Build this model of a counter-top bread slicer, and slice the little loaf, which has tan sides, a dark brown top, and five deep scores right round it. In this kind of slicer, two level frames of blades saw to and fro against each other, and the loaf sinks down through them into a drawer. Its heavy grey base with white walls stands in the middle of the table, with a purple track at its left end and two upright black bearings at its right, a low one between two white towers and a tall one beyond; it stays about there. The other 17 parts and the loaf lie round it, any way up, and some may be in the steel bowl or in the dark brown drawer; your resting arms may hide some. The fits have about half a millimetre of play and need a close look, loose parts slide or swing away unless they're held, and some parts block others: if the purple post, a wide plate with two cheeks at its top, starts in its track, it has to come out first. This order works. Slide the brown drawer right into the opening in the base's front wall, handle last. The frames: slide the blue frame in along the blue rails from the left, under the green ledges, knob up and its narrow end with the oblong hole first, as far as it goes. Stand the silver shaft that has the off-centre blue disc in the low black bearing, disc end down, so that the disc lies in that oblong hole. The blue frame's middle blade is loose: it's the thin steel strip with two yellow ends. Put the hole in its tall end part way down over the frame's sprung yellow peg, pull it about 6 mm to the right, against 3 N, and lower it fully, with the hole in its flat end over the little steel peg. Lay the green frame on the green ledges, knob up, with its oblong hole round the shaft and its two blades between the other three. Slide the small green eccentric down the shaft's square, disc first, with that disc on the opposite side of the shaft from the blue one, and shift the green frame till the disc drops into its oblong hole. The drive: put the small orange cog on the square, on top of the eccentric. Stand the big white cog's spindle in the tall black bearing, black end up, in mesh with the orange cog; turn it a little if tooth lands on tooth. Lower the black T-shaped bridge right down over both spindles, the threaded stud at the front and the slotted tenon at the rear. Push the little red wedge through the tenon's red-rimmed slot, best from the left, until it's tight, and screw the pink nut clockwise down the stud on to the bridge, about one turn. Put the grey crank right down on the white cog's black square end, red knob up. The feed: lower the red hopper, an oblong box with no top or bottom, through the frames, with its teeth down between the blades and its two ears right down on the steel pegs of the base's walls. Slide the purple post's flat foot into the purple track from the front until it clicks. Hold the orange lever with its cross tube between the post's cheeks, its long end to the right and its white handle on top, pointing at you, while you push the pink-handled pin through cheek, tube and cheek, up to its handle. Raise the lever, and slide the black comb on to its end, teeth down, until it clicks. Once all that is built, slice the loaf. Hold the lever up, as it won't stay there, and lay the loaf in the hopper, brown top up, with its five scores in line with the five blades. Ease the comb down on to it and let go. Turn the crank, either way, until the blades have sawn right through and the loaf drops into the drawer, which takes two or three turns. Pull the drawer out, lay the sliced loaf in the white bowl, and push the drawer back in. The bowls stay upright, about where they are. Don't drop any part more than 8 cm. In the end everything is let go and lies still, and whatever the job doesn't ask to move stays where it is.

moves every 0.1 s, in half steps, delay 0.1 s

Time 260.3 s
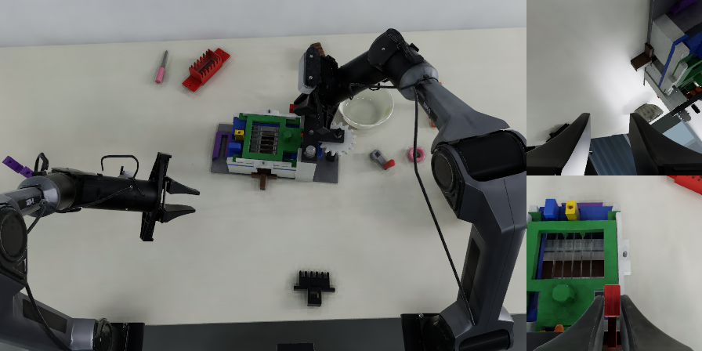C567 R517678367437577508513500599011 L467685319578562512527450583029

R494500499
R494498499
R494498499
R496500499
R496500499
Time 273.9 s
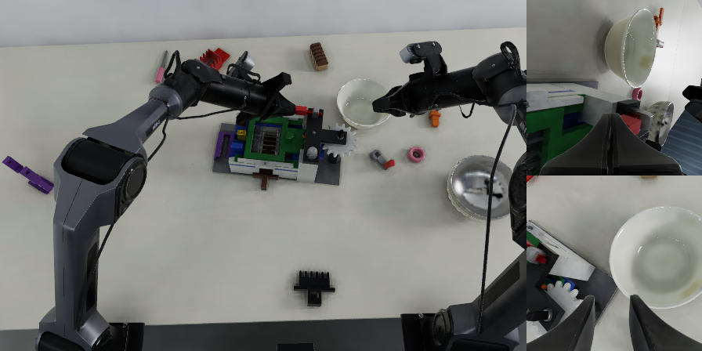C567 R559673367445577532581541541025 L517681367580559511558419508000

L511498494498502498500
L512498492
L512498492
L510498490
L510498492
L510498492
L510498490
L510498490
L510498492
L510498492
L508498492
L508498492
L508498493
L508500493
L506500493
L506498493
L505500495
L505500495
L505498495
L505500495
L505500495
L505500495
L505500495
L503500495
L503500497
L503500497
L503500495
L506498493
L508498493
L508498493
L508498493
L508498493
L508498493
L508498493
L508498493
L508498493
L508498493
L508498493
L508498493
L508498493
L508498493
L508498493
L508498493
L508498493
R539530480500494482512 L498500498
R576560461500488461512 L489502502500500500500
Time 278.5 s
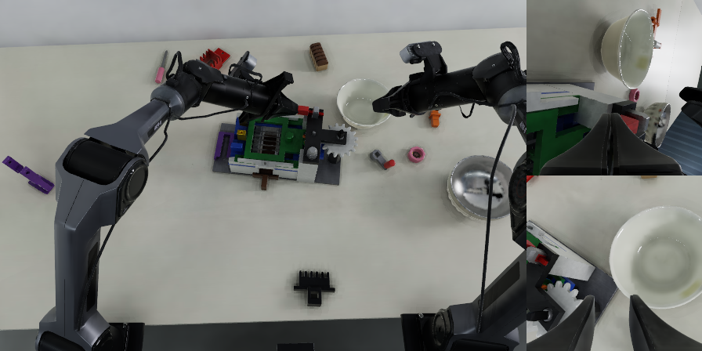C567 R560674366445577532581541541028 L518681367581558511557419509000

R608582448501484447521 L480498506
R619590444503482441516 L472494508500498502500
R619588442503480441508 L465474509
R619586442505478442500 L459454509
R581556465505484460500 L461456510
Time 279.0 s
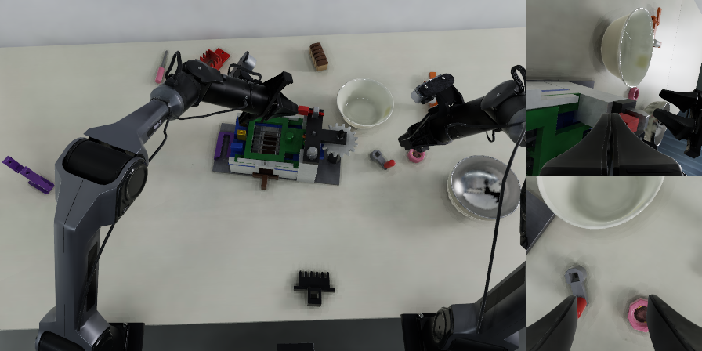C567 R580689355470591528585512551052 L517680366581558510557418510000

R544526485503492478500 L461464518506496501500
R515506499502496492500 L461476528508492502500
R506502501 L460486534507490504500
L459490536507490504500
L457488536507490504500
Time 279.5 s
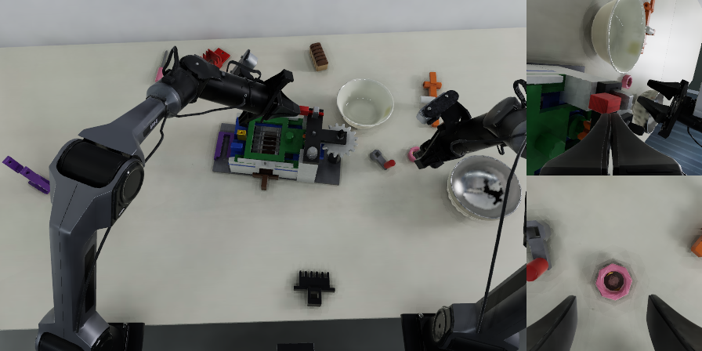C567 R587694352480594528583501556052 L518676364582557506556418510000

L464490531507492504500
L472494527505492503500
L484498517503494503500
L494500509
L497500503
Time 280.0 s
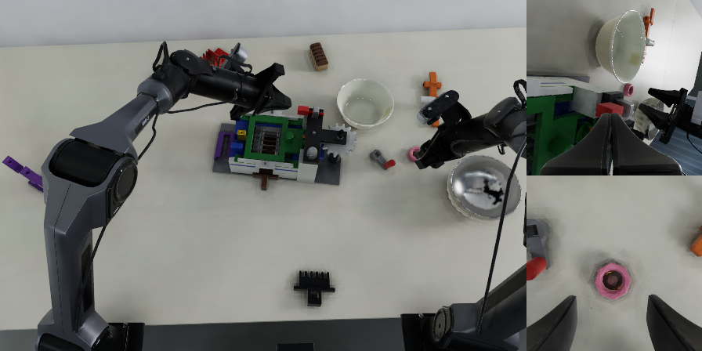C567 R587694352481594528583500556052 L514675367581558510557418509000

hold
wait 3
R495510503500520500500
R492520507500540500500
R490530508500552502500
R485538505500550502500
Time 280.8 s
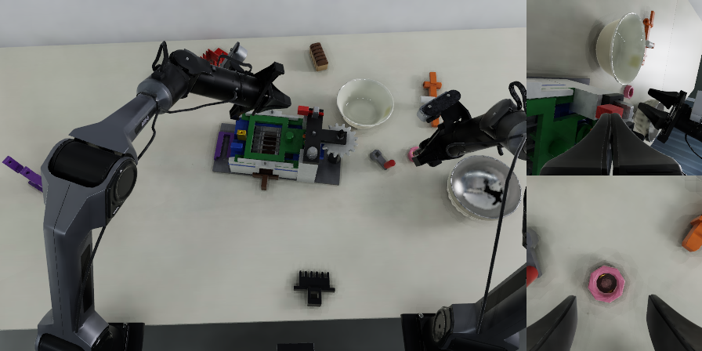C567 R588696353485594531589499545052 L513675368581558511557419509000

R486546507498532502500
R488550510498516502500
R490544508
R492534507
R493518505
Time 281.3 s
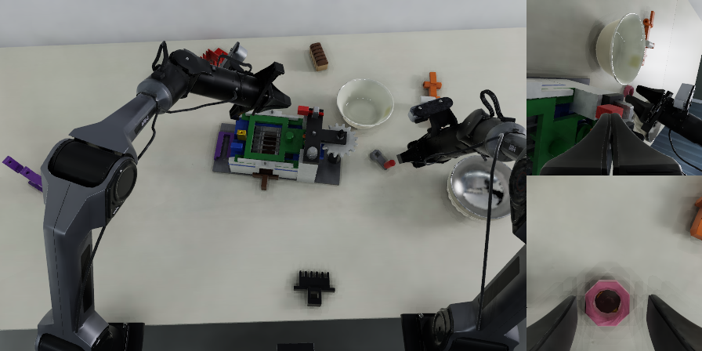C567 R587704355491594532596499529052 L513674368581558511557419509000

R493508503
R491502502
R491502502
R492502500
R494500501
